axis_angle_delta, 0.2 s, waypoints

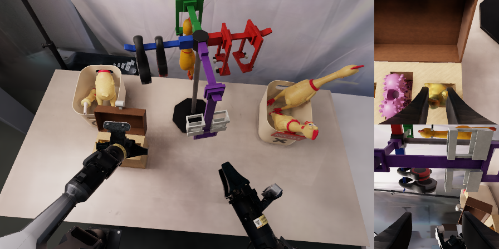R 212 -93 322, 86 51 0, 1 -1 -100, 50. L 318 219 180, 58 0 -82, -1 -100 0, 19. Camera 53 10 902, 44 2 -90, 9 -100 2

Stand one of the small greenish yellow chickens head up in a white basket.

right position: 0.0 0.0 0.0; rotation: -0.87 -0.43 -0.22 1.0; gripper: 5.0
left position: -0.1 0.0 4.7; rotation: -0.79 -0.36 0.50 0.5; gripper: 0.0
